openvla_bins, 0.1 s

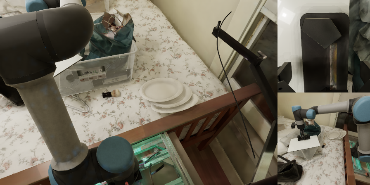R -430 -253 940, 0 66 76, 60 -60 52, 85. Camera 881, 0 -59 -80

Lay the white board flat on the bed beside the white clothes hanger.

128 129 129 128 128 128 255
